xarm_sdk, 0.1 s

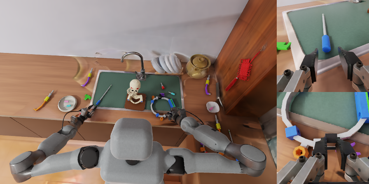R 415 -239 50, 58 26 -77, 34 -94 -6, 17. L 456 369 25, 87 -38 -30, -40 -92 0, 31. Camera -163 -35 1227, 55 3 -84, 6 -100 0
right.set_servo_cartesian([415.2, -239.1, 50.3, -175.3, -39.1, 17.2])
right.set_gripper_position(141)
left.set_servo_cartesian([456.0, 369.3, 25.4, -179.4, -72.3, -24.0])
left.set_gripper_position(264)

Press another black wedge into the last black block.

right.set_servo_cartesian([410.8, -240.6, 42.7, -175.0, -37.8, 16.8])
right.set_gripper_position(12)
left.set_servo_cartesian([455.9, 369.4, 25.1, -179.2, -72.2, -24.1])
left.set_gripper_position(271)
